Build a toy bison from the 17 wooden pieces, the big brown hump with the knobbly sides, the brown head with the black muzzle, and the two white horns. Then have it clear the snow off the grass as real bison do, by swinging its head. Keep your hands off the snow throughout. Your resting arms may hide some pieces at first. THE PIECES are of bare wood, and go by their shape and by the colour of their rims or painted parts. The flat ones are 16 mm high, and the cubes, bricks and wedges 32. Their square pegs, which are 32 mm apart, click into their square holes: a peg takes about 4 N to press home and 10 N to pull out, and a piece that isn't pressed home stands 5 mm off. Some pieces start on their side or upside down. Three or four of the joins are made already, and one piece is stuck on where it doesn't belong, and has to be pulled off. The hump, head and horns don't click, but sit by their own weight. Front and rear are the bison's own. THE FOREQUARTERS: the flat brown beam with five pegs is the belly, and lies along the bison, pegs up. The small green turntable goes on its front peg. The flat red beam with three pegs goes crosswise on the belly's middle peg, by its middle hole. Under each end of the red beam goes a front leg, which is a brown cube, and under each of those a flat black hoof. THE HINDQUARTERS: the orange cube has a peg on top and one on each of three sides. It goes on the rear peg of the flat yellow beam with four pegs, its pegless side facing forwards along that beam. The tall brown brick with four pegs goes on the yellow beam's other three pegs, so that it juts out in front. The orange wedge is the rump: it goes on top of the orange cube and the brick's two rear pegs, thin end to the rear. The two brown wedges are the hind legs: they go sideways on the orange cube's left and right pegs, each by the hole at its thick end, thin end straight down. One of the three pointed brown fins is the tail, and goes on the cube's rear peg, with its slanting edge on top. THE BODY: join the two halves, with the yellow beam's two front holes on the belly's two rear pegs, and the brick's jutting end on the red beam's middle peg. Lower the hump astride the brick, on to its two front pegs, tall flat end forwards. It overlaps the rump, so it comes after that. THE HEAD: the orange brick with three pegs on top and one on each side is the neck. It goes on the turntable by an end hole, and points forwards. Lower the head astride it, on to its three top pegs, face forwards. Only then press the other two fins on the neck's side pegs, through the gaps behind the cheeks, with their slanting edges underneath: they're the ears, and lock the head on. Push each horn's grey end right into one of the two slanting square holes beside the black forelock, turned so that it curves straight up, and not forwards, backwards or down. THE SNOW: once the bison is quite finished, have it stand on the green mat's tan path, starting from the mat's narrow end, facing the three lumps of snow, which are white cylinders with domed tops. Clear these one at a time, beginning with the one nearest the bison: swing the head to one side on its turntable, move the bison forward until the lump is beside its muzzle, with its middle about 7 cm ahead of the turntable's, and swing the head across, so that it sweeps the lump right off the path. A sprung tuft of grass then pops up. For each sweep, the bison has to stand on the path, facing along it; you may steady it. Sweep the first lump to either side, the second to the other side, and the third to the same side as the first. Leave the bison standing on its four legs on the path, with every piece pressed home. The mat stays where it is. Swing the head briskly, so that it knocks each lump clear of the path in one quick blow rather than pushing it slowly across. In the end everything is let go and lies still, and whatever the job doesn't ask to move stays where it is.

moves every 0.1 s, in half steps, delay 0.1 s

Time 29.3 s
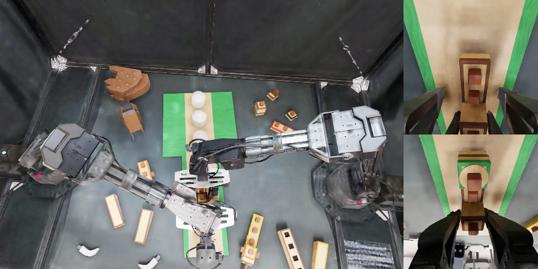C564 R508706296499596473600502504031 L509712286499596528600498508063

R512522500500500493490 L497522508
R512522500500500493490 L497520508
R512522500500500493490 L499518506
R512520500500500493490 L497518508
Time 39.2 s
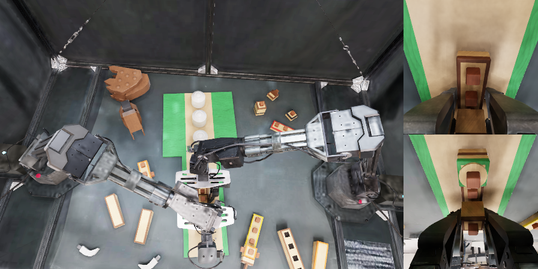C564 R509707295501595469600500502031 L509716287497596527599500511031

R486480489500500507490 L503494507506504499490
R486482489500500507490 L502496508
R489482488499498506490 L501498506
R489482488499498506490 L501498506
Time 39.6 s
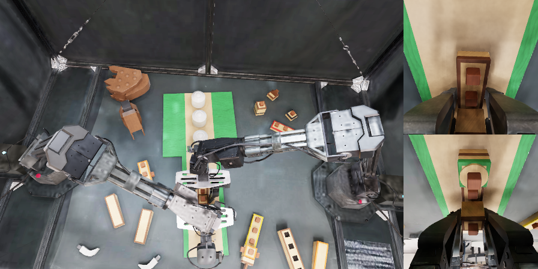C564 R509707295501595469600500502031 L509716287498596529600499509031

R489482488499500506490 L501498506
R487482490500500507490 L502498508
R487482490500498507490 L500498507
R487482490500498507490 L503498507
R489482488499498506490 L503496507
R487482490500500507490 L503498507
R489482488499500506490 L503496507
R487482490499498506490 L503498507
R489482488499498506490 L503498507
R489482488 L503498507
R489482488 L505498508
R487482490500500507490 L503496507
R489482488 L503498507
R489484488 L503498507
R490484489 L503498507
R489482491 L505496508
R489482491 L503498507
R490482494 L504496509
R491484492 L505498510
R491468492 L504496509
R490450494 L505498510
R492456495 L505496510
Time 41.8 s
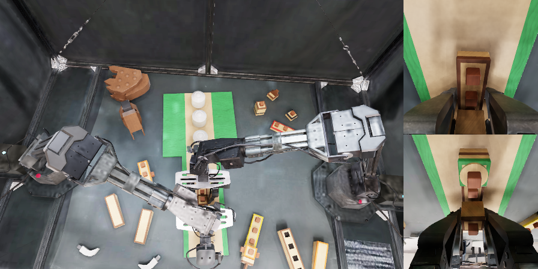C564 R508706295500595469600500501031 L508716287498596529600500509031

R490468494 L503498507
R489480503 L501500506
R489482507 L503498507
R489482507 L503500507
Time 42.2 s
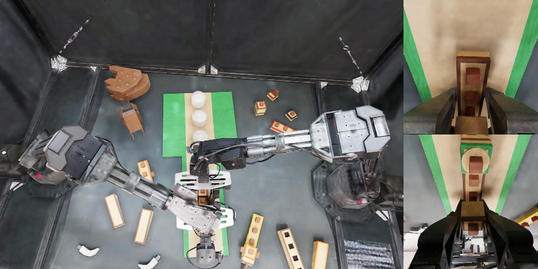C564 R508703293500595469600501503031 L509716287498595530600499509031

R489482507 L501500506
R489482507 L503498507
R491486504 L501500506
R495492504 L502500504
R495494504 L503498507
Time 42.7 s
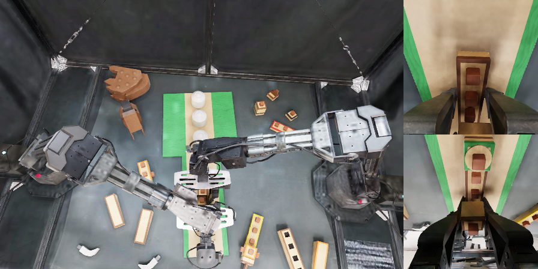C564 R508701293499595469600502502031 L509716287498595530600499509031

R495496504 L502498504
R497496505 L502498504
R497496505 L502498504
R495496504 L501498506
R496496502 L502500504
R496496502 L503498507
R497496505 L503498507
R495496504 L502500504
R497496505 L504498505
R497498505 L503498507
R503468511 L501498506500502500518
R510440518501500506490 L501500506500500500518
R508448517 L502498504500500500515
R522468537501506503490 L502470497
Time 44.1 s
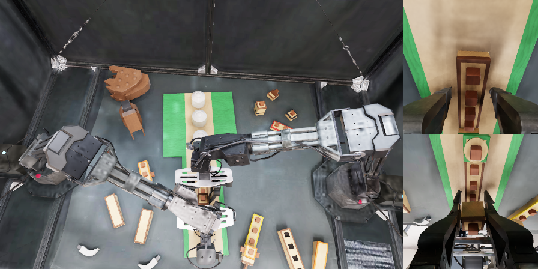C564 R508697293498595469600503503031 L509716287498595530600499509046

R541482552501508498490 L503444492
R556490565502512497490 L506424483
R562494567500512496490 L508412476
R565500566500514496490 L505430477496504495500
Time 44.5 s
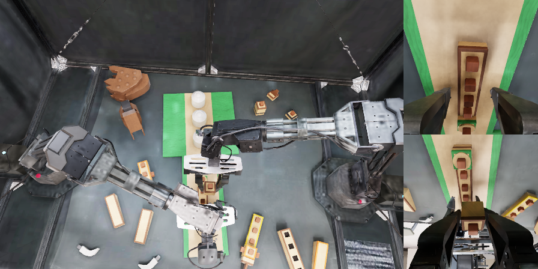C564 R514690301494595469600505497031 L508710287495595531599502511047

R565504566500516496490 L506452480496506495500
R564506564501516494490 L507468485497506493500
R563506565501516494490 L506472490497504493500
R564510564499518494490 L506474490497504493500
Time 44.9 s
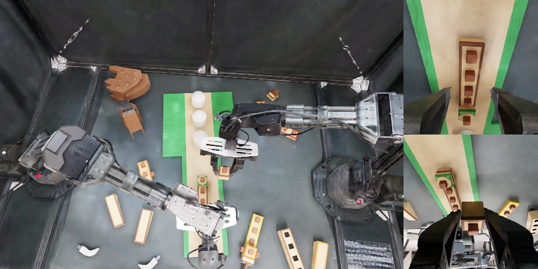C564 R523688311493595470599504489031 L508705286495595531599502511047

R564510564499518494490 L505476489498504496500
R565512562499520494490 L504476490498504496500
R565512562499522494490 L506474490497504493500
R565512562499522494490 L506478490496504495500
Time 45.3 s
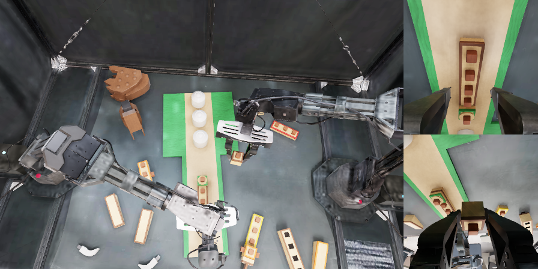C564 R534687323490595471597503475031 L509705286495595531599501511047

R565514562499522494490 L504476490498504496500
R566516560499524494490 L505476492498504496500
R566516560499526494490 L505476492499504494500
R566518560498526496490 L506478490497504493500
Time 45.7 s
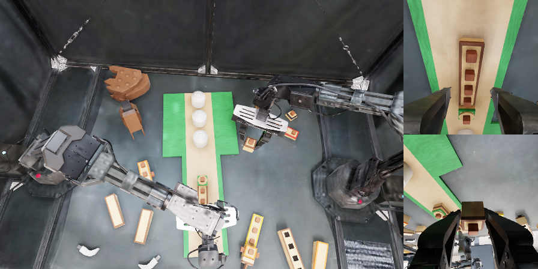C564 R543686332487595473593502463031 L508705286495595531599502511047

R566518560498526496490 L504478490496504495500
R566518560498526496490 L505478489498504496500
R564518559498526496490 L503478492498504496500
R566522557498528496490 L504478490498504496500
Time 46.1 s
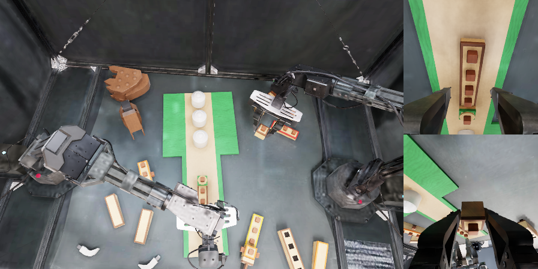C564 R554686344482595476585503447031 L509705286495595531599501511047

R566522557498528496490 L504478490498504496500
R566522557498528496490 L504480490498504496500
R564522556498528496490 L505478492499504494500
R565524555496528495490 L505480492499504494500
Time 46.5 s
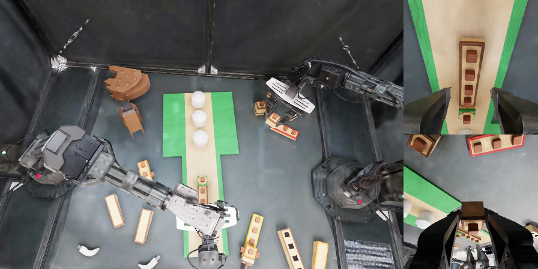C564 R563687353478596480575503434031 L509705286495595531599501511047

R565526555496526495490 L504478490498504496500
R567528556495526497490 L504478490498504496500
R566532553493524496490 L505480489496504495500
R545532533493516496490 L504480490496504495500
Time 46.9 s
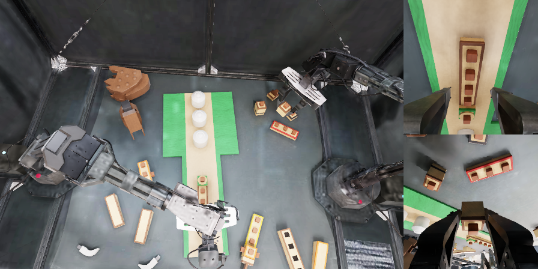C564 R574688365475596485561504421031 L509705286495595531599501511047

R537534528493510496490 L504478490498504496500
R535536527493508496490 L504478490498504496500
R538536531493510496490 L504480490498504496500
R528530522493508496490 L504480490498504496500
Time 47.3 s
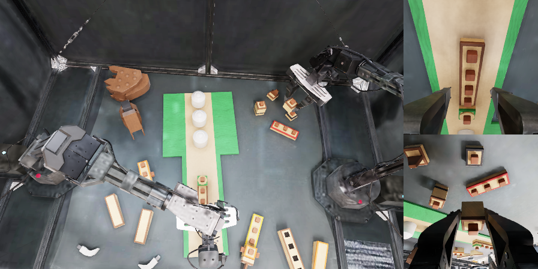C564 R579691369475596485556502417031 L509705286495595531599501511047

R519532514495504497490 L504480490498504496500
R515536510 L505478492499504494500
R515538507 L505480492499504494500
R516538501494500499490 L504478490496504495500
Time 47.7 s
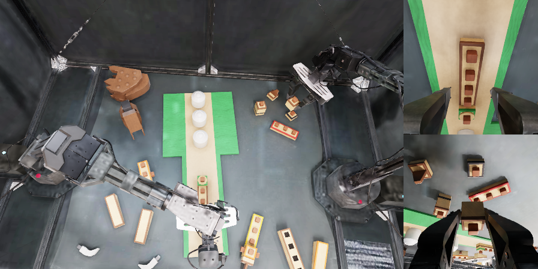C564 R583694373475596487553502415031 L509705286495595531599501511047

R515538498494500499490 L504478490498504496500
R515540495492500497490 L504478490498504496500
R515540495492500497490 L504480490498504496500
R516538493492500497490 L505478492499504494500
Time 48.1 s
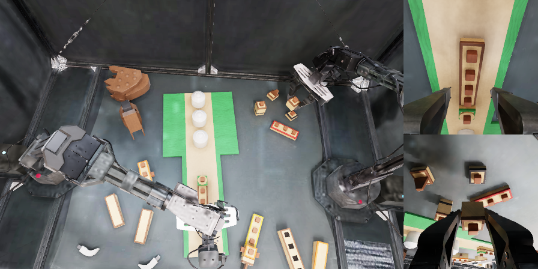C564 R584696374475596487553503415031 L509705286495595531599501511047

R513532491492500497490 L504480490498504496500
R511526490492500497490 L504478490498504496500
R508524491492500497490 L504480490498504496500
R508524491492500497490 L505480492499504494500
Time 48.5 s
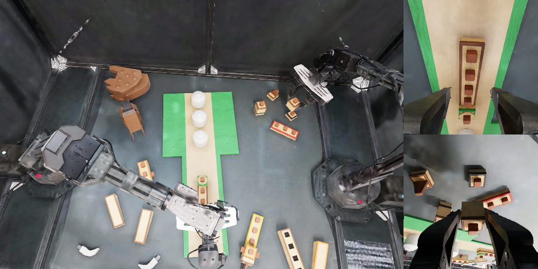C564 R585698375475596487553503415031 L509705286495595531599501511047

R508524491492500497490 L506478490497504493500
R508524491492500497490 L504478490496504495500
R508522491492500497490 L504478490498504496500
R508522491492500497490 L503480492498504496500
R508522491492500497490 L504478490498504496500
R508522491492500497490 L504478490498504496500
R508522491492500497490 L503480492498504496500
R508522491492500497490 L504480490498504496500
R508522491494500499490 L504478490498504496500
R507522493494500499490 L504480490498504496500
R508522491492500497490 L505480492499504494500
R509522489492500497490 L506478490497504493500
R508522491492500497490 L504478490498504496500
R508522491492500497490 L504480490498504496500
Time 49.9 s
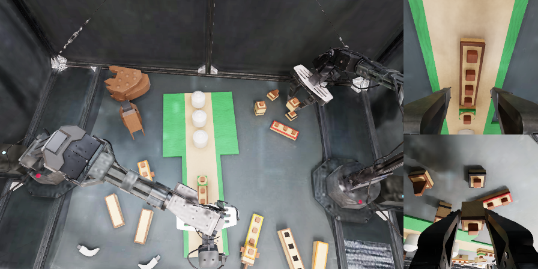C564 R585698375475596487553502415031 L509705286496595531599501511047

R508522491492500497490 L503480492498504496500
R508522491492500497490 L504480490498504496500
R508522491492500497490 L504478490498504496500
R506516494492500497490 L504478490498504496500
R502508497492500497490 L505478492499504494500
R504510498494500499490 L505480492499504494500
R503512499 L504478490496504495500
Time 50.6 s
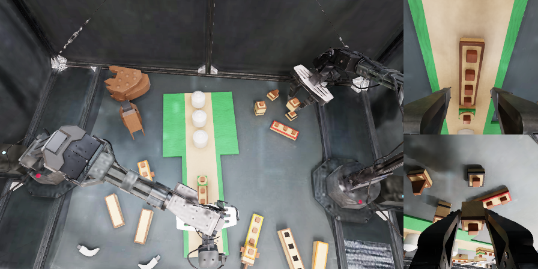C564 R585697374475596486553501415031 L509705286495595531599501511047

R506514499 L504478490498504496500
R504514498 L504478490498504496500
R504514498 L504480490498504496500
R504514498 L505478492499504494500
R503514499 L504480490498504496500
R504516498 L504478490498504496500
R504514498 L504480490498504496500
R503514499 L506478490497504493500
R503514499 L505480492499504494500
R504514498 L504478490498504496500
R504514498 L502478489498504496500
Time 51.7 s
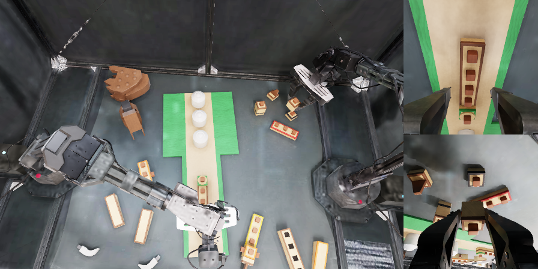C564 R585697374475596486553502415031 L509705286495595531599501511047

R503514499 L504480490498504496500
R504514498 L505478492499504494500
R504514498 L504480490498504496500
R510524499 L504478490498504496500
R513532499 L504478490496504495500
R517538499497498498490 L504480490496504495500
R515536495 L504480490498504496500
R514536492494498499490 L503478492498504496500
R514536490494500499490 L503480492498504496500
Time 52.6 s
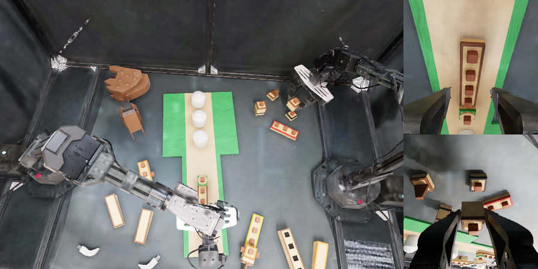C564 R585699376475596488554503416031 L509705286496595531599501511047

R515538491494500499490 L504478493499504494500
R515540491494500499490 L504478493498504496500
R515538491494498499490 L503478492498504496500
R512532489492498497490 L503478492498504496500
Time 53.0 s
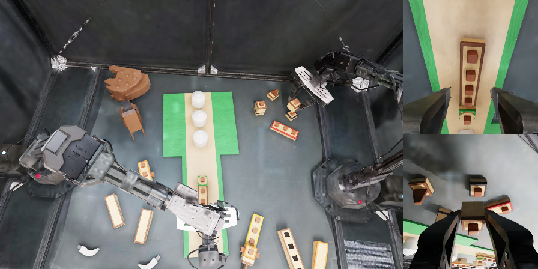C564 R587701376474596489554505416031 L509705286496595531599501511047

R510528487492500497490 L504478493498504496500
R510526487492500497490 L504478493499504494500
R510524487492500497490 L503480492498504496500
R507524488492500497490 L504478490498504496500
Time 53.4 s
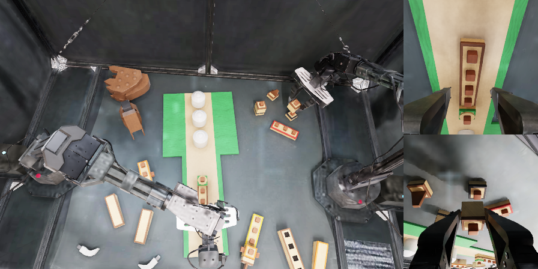C564 R587702376474596489555505416031 L509705286495595531599501511047

R507524488491500499490 L503478492498504496500
R510524487492500497490 L504478490498504496500
R509522489492500497490 L505478492499504494500
R509522489492500497490 L504480493498504496500
R507522488492500497490 L504478490498504496500
R507522488492500497490 L504480490498504496500
R507522488492500497490 L505478492499504494500
R507522488492500497490 L505480492499504494500
R507522488492500497490 L504480490498504496500
R507522488492500497490 L504478490498504496500
R507522488492500497490 L504480490498504496500
R506518490494500499490 L504480490496504495500
R506510494 L506480490496504495500
R504504498 L504480490498504496500
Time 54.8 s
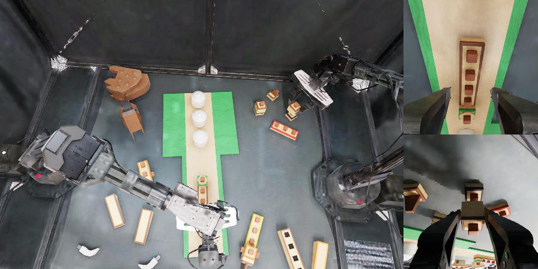C564 R588705375475596486555502416031 L509705286495595531599501511047

R503504499 L503480492498504496500
R502504497 L504478493498504496500
R504510498 L503480492498504496500
R506514494 L504478493499504494500
R508516495 L505478492499504494500
R508516495 L503480492498504496500
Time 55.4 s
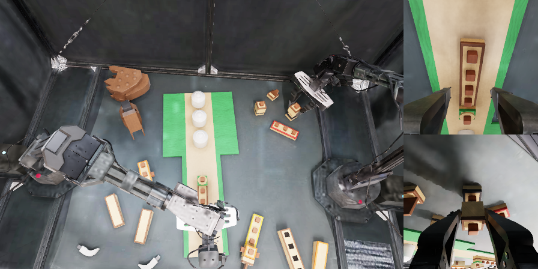C564 R588706374475596486555501416031 L509705286496595531599501511047

R506518494 L502478489498504496500
R506518494497500501490 L504478490498504496500
R503512495 L503478492498504496500
R503510495 L504480490498504496500
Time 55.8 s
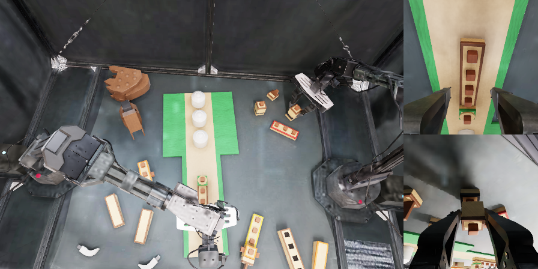C564 R589707374475596486555502416031 L509705286496595531599501511047

R503510495 L504478490498504496500
R503510495 L504480490498504496500
R503510495 L504480490498504496500
R503510495 L505480492499504494500
R503510495 L505480492499504494500
R503510495 L504478490496504495500
R503510495 L504478490498504496500
R503510495 L504480490498504496500
R503510495 L504480490498504496500
R503510495 L504478490498504496500
R503510495 L504480490498504496500
R503510495 L504480490498504496500
R503510495 L505480492499504494500
R503510495 L505480492499504494500
R503510495 L504478490498504496500
R503510495 L504478490498504496500
R503510495 L504480490498504496500
R503510495 L504480490496504495500
R503510495 L504480490496504495500
R503510495 L504478490498504496500
R503510495 L503480492
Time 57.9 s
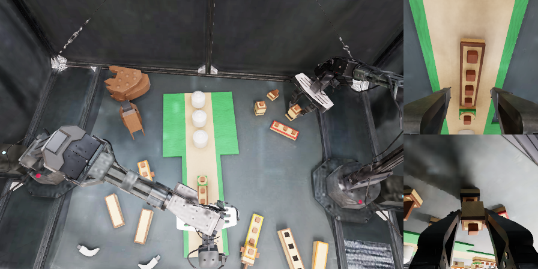C564 R589707374475596485555502416031 L509705286496595531599501511047

R503510495 L503480492498504496500
R503510495 L504480490498504496500
R503510495 L505478492499504494500
R503510495 L505480492499504494500
R503510495 L504478490496504495500
R503510495 L504480490498504496500
R503510495 L504478490498504496500
R503510495 L503480492498504496500
R501508498 L504480490498504496500
R502504501 L504480490498504496500
R502500504500498500490 L504480490498504496500
R500498507 L505478492499504494500
R500498507 L504478490498504496500
R500498507 L504478490498504496500
